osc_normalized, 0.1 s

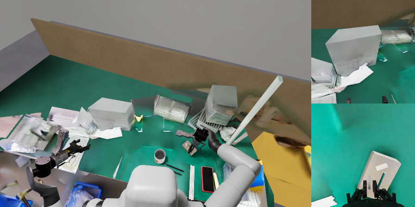R 453 -262 34, 5 9 -99, 88 -48 0, 13. L 358 429 283, 75 -32 -58, -37 -93 3, 71. Camera -59 -8 1217, 62 1 -78, 3 -100 1

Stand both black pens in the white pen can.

[-0.004, 0.007, 0.002, 0.000, 0.000, 0.000, 0.47, 0.000, 0.000, 0.000, 0.000, 0.000, 0.000, -1.00]
